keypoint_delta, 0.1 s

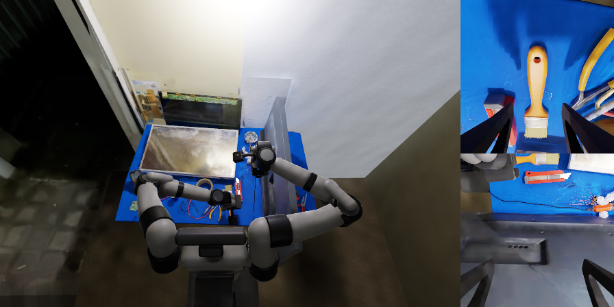R 120 915 500, 0 100 0, -2 0 100, 89. L 3 1195 428, -1 98 18, -99 1 -12, 48. Camera 1247, 0 85 53, 100 0 0

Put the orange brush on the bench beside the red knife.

L502526498496501499505501499
